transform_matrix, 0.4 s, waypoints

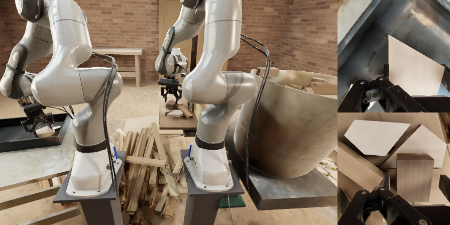R 492 -115 135, 0 0 -100, 41 91 0, 73. L 293 610 33, -19 -23 -95, -77 64 0, 72. Camera -534 -7 599, 88 -8 -46, -7 -100 4
right matrix: -0.910 0.414 0.002 0.492 0.414 0.910 -0.004 -0.115 -0.004 -0.003 -1.000 0.135; gripper: 0.073
left matrix: -0.611 -0.768 -0.193 0.293 -0.734 0.640 -0.226 0.610 0.297 0.003 -0.955 0.033; gripper: 0.072

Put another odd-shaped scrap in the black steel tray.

right matrix: -0.909 0.417 -0.001 0.492 0.417 0.909 0.000 -0.116 0.001 0.000 -1.000 0.124; gripper: 0.034
left matrix: -0.610 -0.769 -0.190 0.293 -0.736 0.639 -0.222 0.611 0.292 0.004 -0.956 0.019; gripper: 0.086
